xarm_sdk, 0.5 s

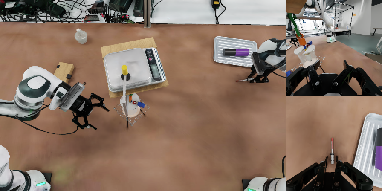R 585 -586 15, -3 20 -98, 99 14 0, 31. L 260 184 203, -45 -83 -34, -88 48 0, 88. Camera 3 0 1023, 42 2 -91, 3 -100 -1
right.set_servo_cartesian([584.8, -586.1, 15.0, -179.7, -11.9, 98.2])
right.set_gripper_position(297)
left.set_servo_cartesian([259.9, 184.4, 203.3, -179.8, -70.0, -118.7])
left.set_gripper_position(850)

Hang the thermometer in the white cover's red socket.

right.set_servo_cartesian([586.3, -586.5, 15.1, -179.8, -11.9, 98.3])
right.set_gripper_position(0)
left.set_servo_cartesian([259.8, 184.4, 203.5, -179.8, -69.9, -118.6])
left.set_gripper_position(846)
